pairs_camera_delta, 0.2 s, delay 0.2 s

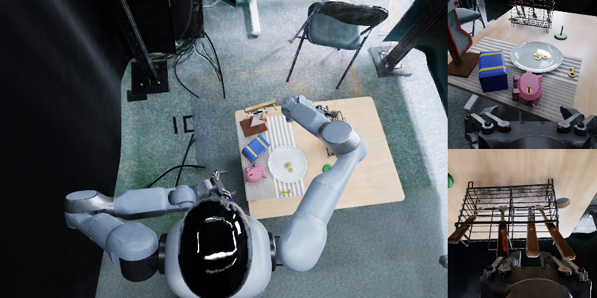R 521 -146 1317, 80 9 59, -10 -95 28, 31. L 40 149 1275, 67 -15 73, 48 83 -27, 99. Camera 1393, 1 -31 -95

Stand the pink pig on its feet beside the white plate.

R: position x=-87 y=+17 z=-31 rotation rx=-6.7 ry=-11.1 rz=+1.3 grip=+18 | L: position x=+0 y=+0 z=+0 grip=+1
